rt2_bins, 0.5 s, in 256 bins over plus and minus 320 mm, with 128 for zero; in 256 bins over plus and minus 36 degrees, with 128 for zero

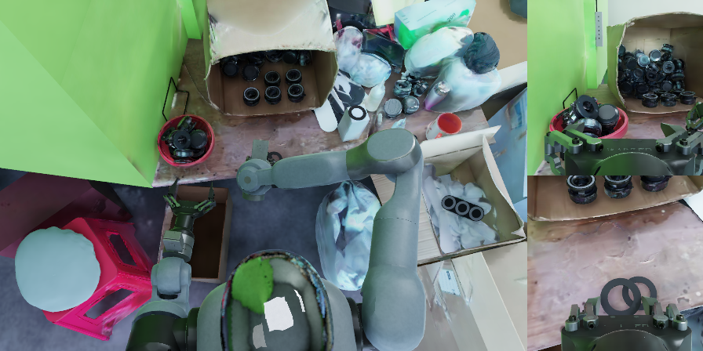R 514 -12 49, 50 -10 -86, -20 -98 -1, 57. L 421 198 156, 96 -17 -24, -18 -98 0, 103. Camera 33 9 1257, 33 -1 -94, -7 -100 -1

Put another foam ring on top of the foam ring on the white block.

0 135 123 130 126 123 135 214 128 128 128 128 128 128 0
